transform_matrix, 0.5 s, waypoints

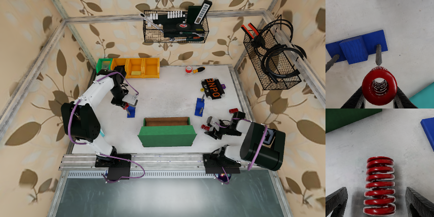R 189 -259 21, 32 63 -71, 89 -45 0, 59. L 301 253 148, -1 2 -100, -97 23 1, 28. Camera -114 -4 840, 49 3 -87, 0 -100 -4
right matrix: 0.314 0.894 0.321 0.189 0.632 -0.449 0.631 -0.259 0.708 0.005 -0.706 0.021; gripper: 0.059
left matrix: -0.229 -0.973 -0.011 0.301 -0.973 0.229 0.017 0.253 -0.014 0.014 -1.000 0.148; gripper: 0.028

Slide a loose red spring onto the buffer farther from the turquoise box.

right matrix: 0.313 0.893 0.323 0.190 0.633 -0.450 0.630 -0.260 0.708 0.007 -0.706 0.021; gripper: 0.000
left matrix: -0.229 -0.974 -0.002 0.302 -0.973 0.229 0.007 0.252 -0.007 0.004 -1.000 0.120; gripper: 0.000
